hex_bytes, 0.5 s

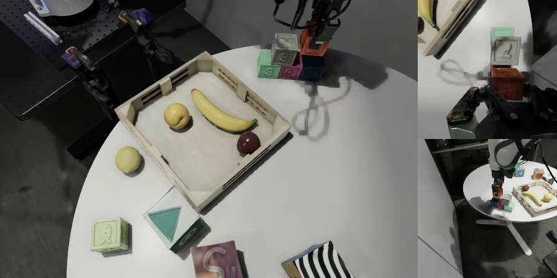R 245 446 496, -2 100 0, 9 0 100, 54. Camera 571, 0 89 46, 100 0 0

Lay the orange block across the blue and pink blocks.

8217FA89D800800800D70
